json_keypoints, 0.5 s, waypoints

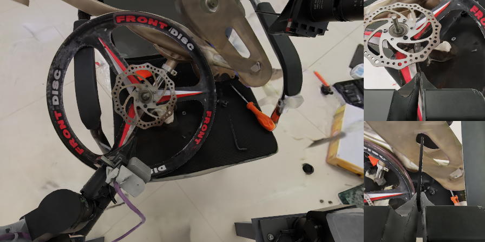R 402 -239 738, 73 23 -64, 4 -95 -30, 3. L 228 76 588, 81 -58 -5, -52 -68 -52, 2. Camera 57 3 1044, 42 -8 -90, -9 -99 5
{"right": {"points": [314.5, -266.2, 815.2, 402.0, -227.8, 741.7, 402.9, -249.4, 735.0]}, "left": {"points": [130.7, 145.9, 593.5, 222.8, 69.1, 582.2, 233.9, 83.8, 593.3]}}

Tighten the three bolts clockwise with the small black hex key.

{"right": {"points": [326.7, -313.2, 789.7, 420.8, -277.6, 723.6, 422.7, -296.9, 718.9]}, "left": {"points": [130.5, 146.3, 593.1, 222.6, 69.4, 581.6, 233.8, 84.2, 592.8]}}
